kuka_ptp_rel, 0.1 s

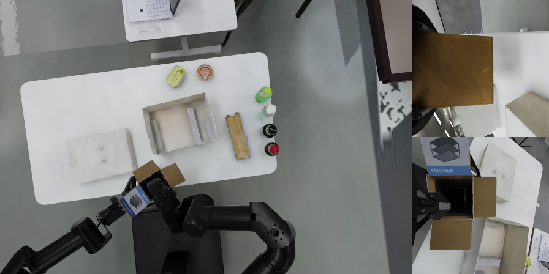R joints -100 -48 123 -136 -130 7 -52, 352 -57 228, 41 27 -87, 40 -91 -10, 0. L joints -22 52 -65 -121 -157 -18 1, 369 -1 146, 48 -76 -43, 88 38 30, 104. Camera 470 -233 1366, 6 -2 -100, -11 -99 1

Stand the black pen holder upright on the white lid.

R: PTP_REL {A1 0.23, A2 -0.52, A3 0.05, A4 -0.25, A5 0.99, A6 0.04, A7 1.26}
L: GRIP(63.2)
